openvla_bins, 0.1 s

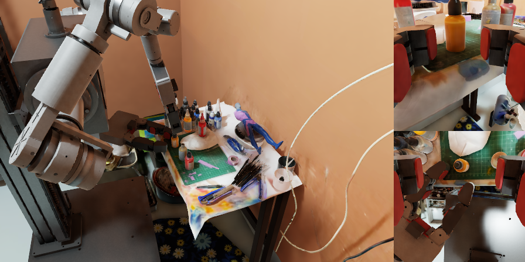R -96 -52 1205, 12 58 81, 30 75 -59, 106. L -127 43 1327, 95 26 -18, -31 63 -72, 69. Camera 884, 0 -79 -62

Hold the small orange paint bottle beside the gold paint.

128 128 128 128 128 128 254 135 130 127 128 128 128 155
